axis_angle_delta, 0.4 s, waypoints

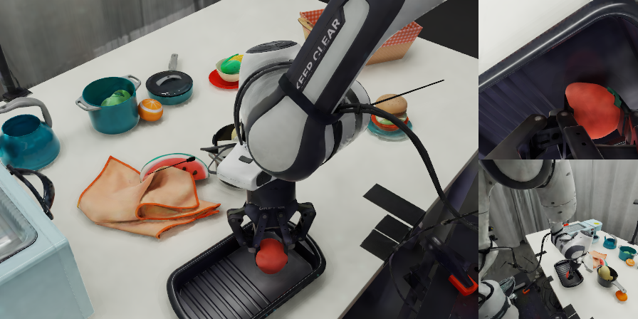R 418 12 32, -17 21 -96, -77 -63 0, 41. Camera 200 434 680, 41 -61 -68, -83 -55 0

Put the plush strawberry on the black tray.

position: 0.3 0.1 -0.3; rotation: -0.10 -0.98 0.17 0.5; gripper: 0.1
